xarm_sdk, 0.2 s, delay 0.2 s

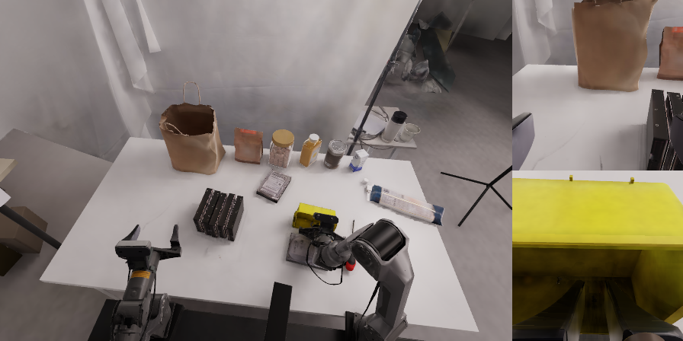R 335 -205 18, 77 -14 -62, -17 -99 1, 15. L 184 325 205, 98 11 -15, 11 -99 -5, 100. Camera -117 25 871, 64 3 -77, 8 -100 2
right.set_servo_cartesian([335.3, -204.5, 18.3, 179.2, -51.9, -9.2])
right.set_gripper_position(132)
left.set_servo_cartesian([184.1, 325.0, 204.9, -160.3, -80.9, -13.4])
left.set_gripper_position(850)

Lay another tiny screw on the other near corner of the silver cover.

right.set_servo_cartesian([335.2, -204.5, 12.3, 179.6, -52.1, -9.7])
right.set_gripper_position(133)
left.set_servo_cartesian([184.1, 324.9, 205.0, -160.4, -80.9, -13.3])
